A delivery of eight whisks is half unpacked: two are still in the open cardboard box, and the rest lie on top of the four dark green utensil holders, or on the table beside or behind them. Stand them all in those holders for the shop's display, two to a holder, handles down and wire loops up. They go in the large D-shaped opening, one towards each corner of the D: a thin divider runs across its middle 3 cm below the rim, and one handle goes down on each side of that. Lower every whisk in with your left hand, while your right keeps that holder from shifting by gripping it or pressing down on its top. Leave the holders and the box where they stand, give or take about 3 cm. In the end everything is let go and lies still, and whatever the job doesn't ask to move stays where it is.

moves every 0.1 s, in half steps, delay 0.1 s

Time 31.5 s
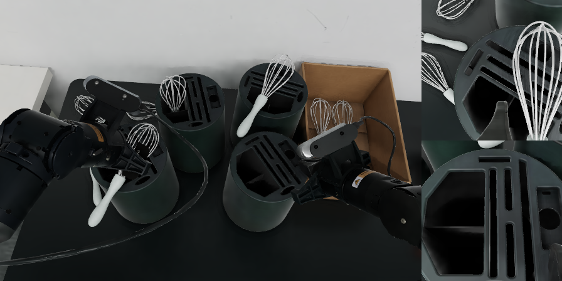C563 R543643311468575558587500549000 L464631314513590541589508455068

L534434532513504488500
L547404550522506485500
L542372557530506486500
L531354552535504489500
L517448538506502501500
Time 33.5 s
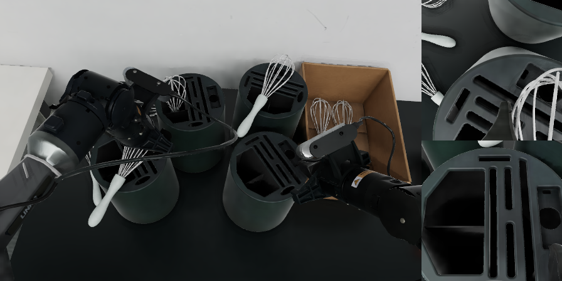C563 R543644311468575558587500549000 L469643324506597524588506453062

L499508508500500500490
L499508508500500500490
L499508508500500500490
L499510508500500500490
L499508508500500500490
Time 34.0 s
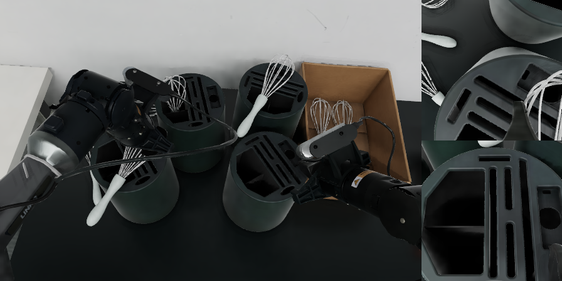C563 R543644311468575558587500549000 L469643324506597525588506453046

L499508506500500500495
L499508506500500500495
L499508506500500500495
L499508506500500500505
L499508506
L501508506
L499506506
L499506506
L499506504
L499506504
L499506504
L499506504
L499506504
L499506504
L501506504
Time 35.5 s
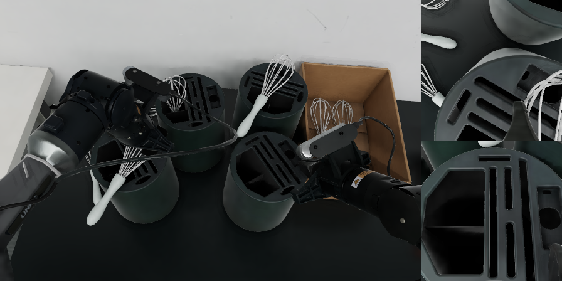C563 R543644311468575558587500549000 L469643325507597525588506453046

L501506504
L499506504
L499506504
L498506502
L498504502
L498506502
L498506502
L498506502
L500498502
L500490502502500500500
L510452499509500495500
L520416495519500489500
L555378491537498473500
L591350484551500459500
L620346492562504447500
L629360501565508443500
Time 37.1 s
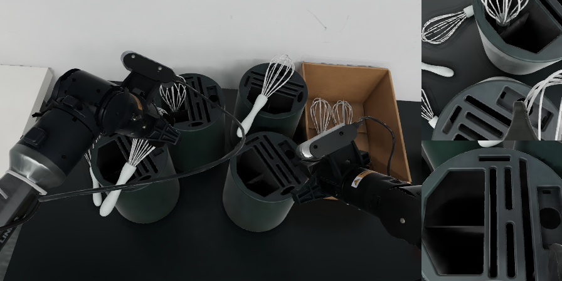C563 R543644311468575558587500549000 L480626327521586547589503454046

L631374501565514443500
L629376499565518443500
L626376491567524445500
L623374482568528447500
L613384471562530451500
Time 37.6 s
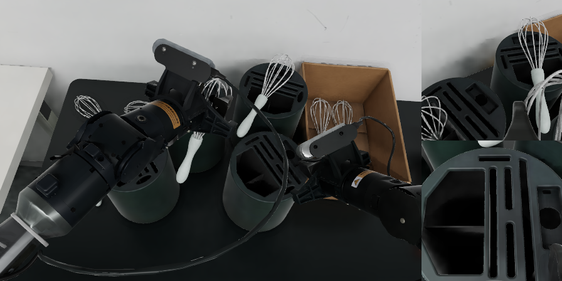C563 R543644311468575558587500549000 L504611330550550570583495444046

L604392464556530454500
L582426463543526462500
L562456466532522470500
L537480471517514480500
L521492475510510487500
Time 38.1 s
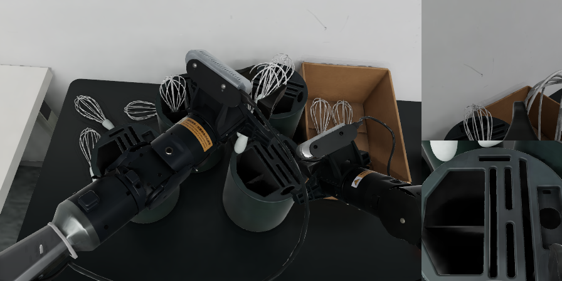C563 R543644311468575558587500549000 L522599327570512570571497429046

L509486479505506491500
L506480483503504494500
L506474483501504496500
L506474483501502496500
L504474483501502494500
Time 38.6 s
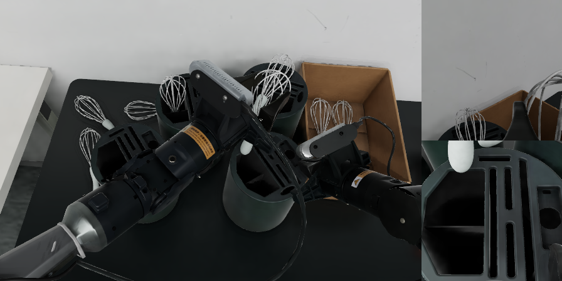C563 R543644311468575558587500549000 L523601326572509569569497428046

L504474483501502496500
L504474485501502494500
L504474485501504494500
L504474483501504494500
L504474483501502494500
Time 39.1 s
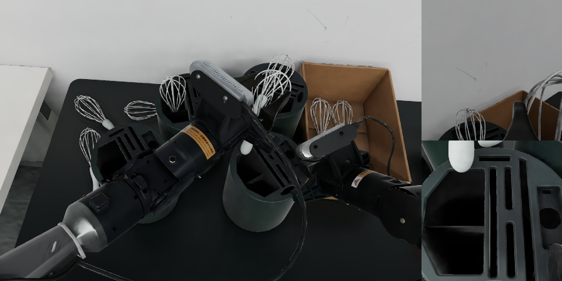C563 R543644311468575558587500549000 L523601326572509569569497428046

L504474485
L502474486
L504474483
L504476483
R500502500 L504476483499504494500
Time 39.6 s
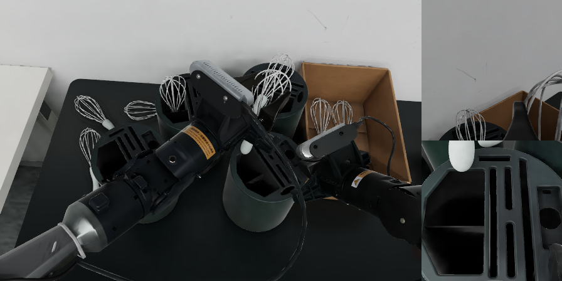C563 R543644311468575558587500549000 L523601326572509569569498428046

L504474483499504494500
R502506500 L504474483501502494500
R500510500 L502474486
R500512502 L502474486
R501512504 L504474483
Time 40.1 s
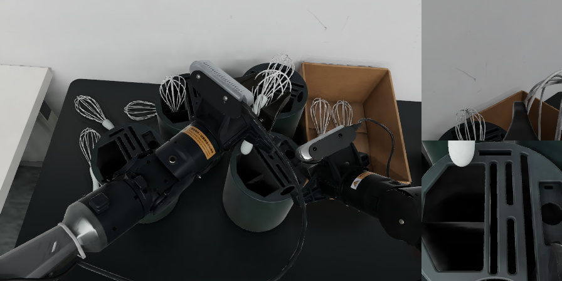C563 R543645311468575557587500549000 L523601326572509569569497428046

R501512504 L504474483501504496500
R501514504 L504474483499504496500
R501516504 L504478481497504492500
R502518502 L501480480494502489500
R502518502 L502488482497502490500
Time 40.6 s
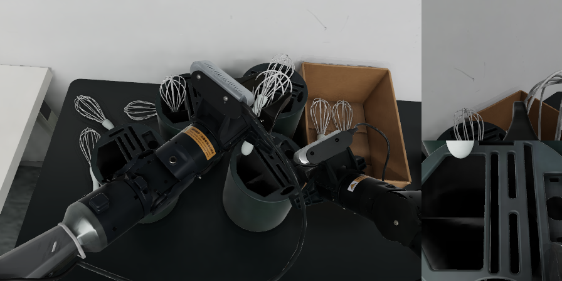C563 R543648311468575558587500549000 L523602325572509568569497428046

R504524497 L502494482499502492500
R503530494 L501500480499504492500
R505534491 L501510478501504492500
R505536489494500499500 L501526478501506494500
R504536487492500497500 L501538480501506494500
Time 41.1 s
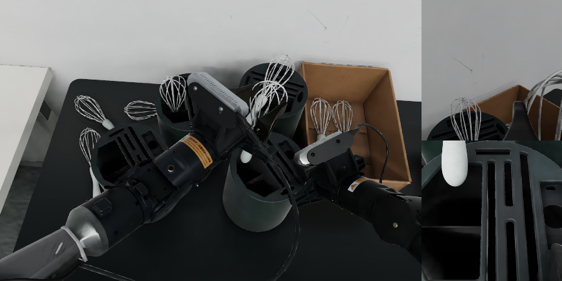C563 R542648312467571562587499549000 L523607324573509568568494427046

R504536485490498497500 L501552478501506494500
R504536485488498498500 L499560476501506494500
R506538485488498498500 L499564474501506494500
R506538483488500498500 L498562472503506494500
R506538483488500498500 L499556474503506494500
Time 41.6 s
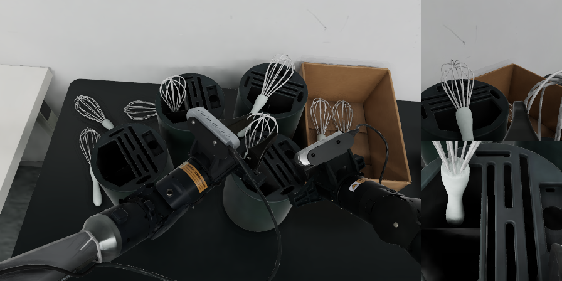C563 R542648313466571562587499549000 L522627320576510565565492425046

R506540483488500498500 L499550476503506494500
R506540483488500498500 L502538482503504494500
R506542483488500498500 L502530486503504494500
R506542483487498496500 L502516488503504496500
R506542483487498496500 L503506490503502496500
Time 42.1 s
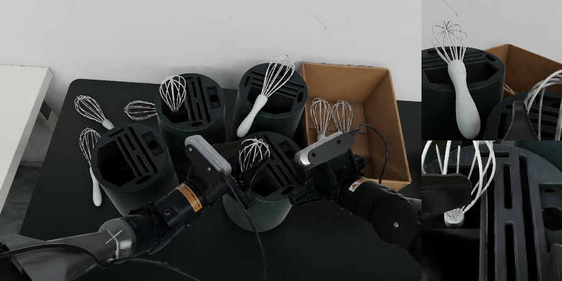C563 R542648313466570563587499549000 L521639317577509563564491423046

R506544481487498496500 L503500492
R506544481487500496500 L503502492
R506546481487500496500 L503504494
R506546481485498496500 L503504494
R506546481485498496500 L503504494498502500518
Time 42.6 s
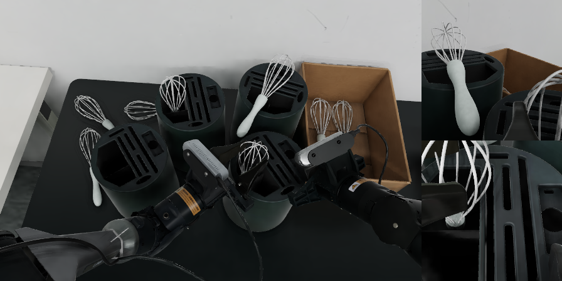C563 R542648313466570563588499548000 L520639317578505563563492423046

R505548479485498496500 L503506494498502500518
R504532483485498496500 L505502493498502500510
R504516485485498496500 L505492493
R502488486486498498500 L505486493
R501458490488498498500 L505484493
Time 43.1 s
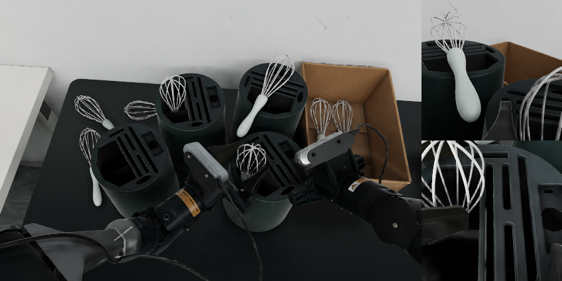C563 R543648313467571562588499548000 L520643317578508563563492423063

R501462494492500499500 L505486493
R502468500 L505486493
R502478502 L505484493
R502482502 L505484493
R500480502 L505484493
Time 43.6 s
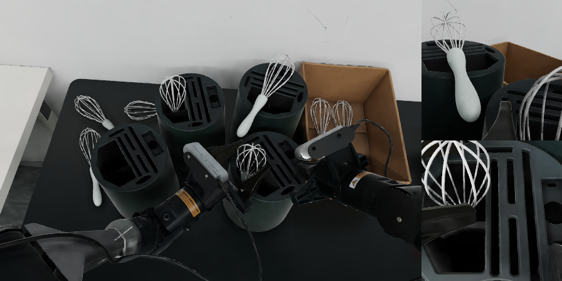C563 R543646311467576556587501549000 L520643317578507563563492423063

R500480502 L505484493
R500480502 L505484493
R501480504 L505486493
R501480504 L503488496
R500484502 L502490498
R502486502 L502492498
R502488502 L502492498
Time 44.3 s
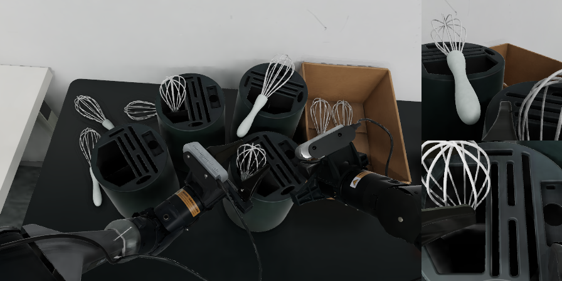C563 R543645311467576557587501549000 L520642317578507563563492423063

R500488502 L502492498
R500488502 L502494498
R502488502 L502496498
R502488502
R500488502
R500488502
R500488502
R500488502
R500486502 L500492498
R500486502 L500488498
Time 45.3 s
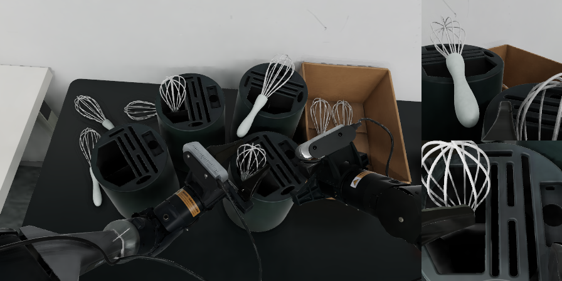C563 R543645311467575557587501549000 L520641316578507563563492423063

R500484500 L496468497
R500480500 L493454495
R499468504498502500500 L481422496498496498500
R495460507496506503500 L470398500496490497500
R489460522493518507514 L453388524487478492505
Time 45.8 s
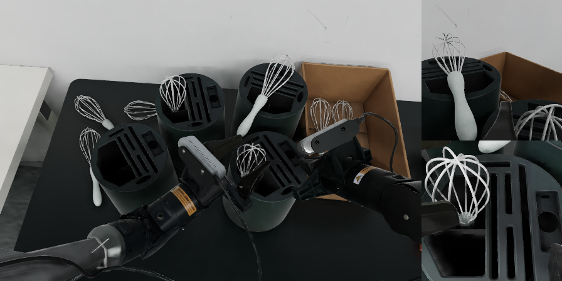C563 R542640312468575557588501548000 L518632315577507563563491423063

R483466537489528511508 L444390546480466488505
R476478548486538516517 L440416562466462484507
R475490552484544516513 L442440568455462482505
R471496552484548518523 L450462563447468479505
R471498552486550520517 L457470556442472473500
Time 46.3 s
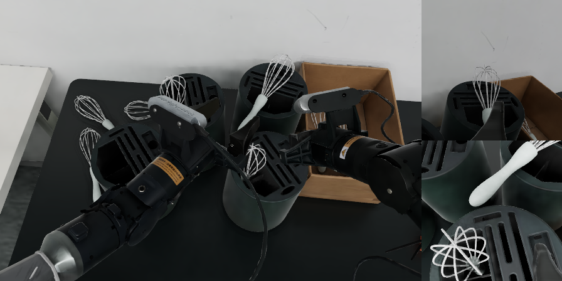C563 R538632321474576560596512526026 L509612324563514576576473442073

R466500551488554520514 L462474549441478467500
R464502549490554519507 L469472542440482461500
R464506545492556519500 L477472537442490457500
R465508543496556519500 L483474537441494451500
R469510538500554516500 L492480533445502453500
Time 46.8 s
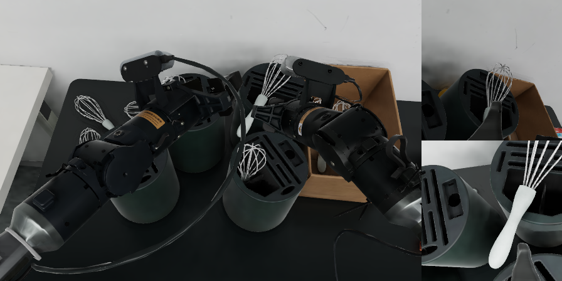C563 R530631332489576564595528483044 L501605333558532575569432475075

R470510536504552514500 L498484529449506452500
R478510529506544511500 L499488524461508461500
R483508522507536509500 L501488520469508466500
R490508515505524505500 L502492516479506477500
R493508511504516501500 L502494514486504484500
